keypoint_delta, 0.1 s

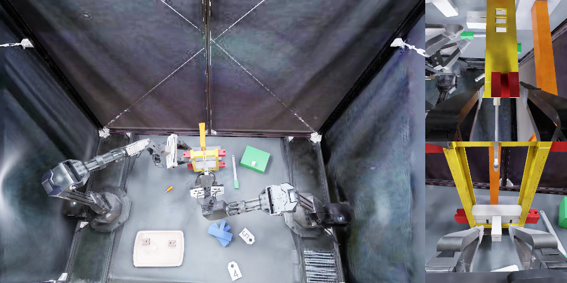R -29 1142 394, -6 43 90, 100 -2 7, 39. L -97 1039 460, 77 64 5, -6 0 100, 42. Camera 1236, 0 89 45, 100 0 0

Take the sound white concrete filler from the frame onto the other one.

R498503503498501500507500500 L500500500502500459497500541
